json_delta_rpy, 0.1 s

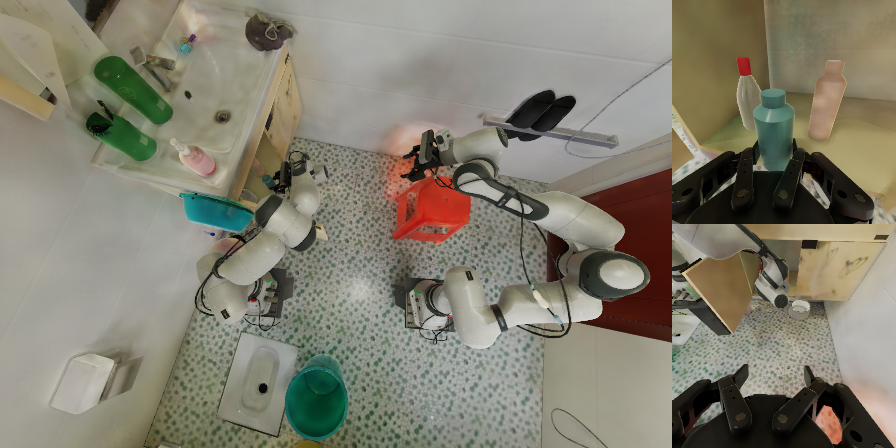R 533 -228 706, 9 65 -76, 99 -13 0, 89. L 540 438 434, -8 93 -37, 100 8 0, 51. Camera 72 -1 1550, 23 5 -97, 7 -100 -3

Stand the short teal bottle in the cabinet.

{"left": {"position": {"x": -0.1, "y": 4.8, "z": -0.2}, "grip": 0.13}}
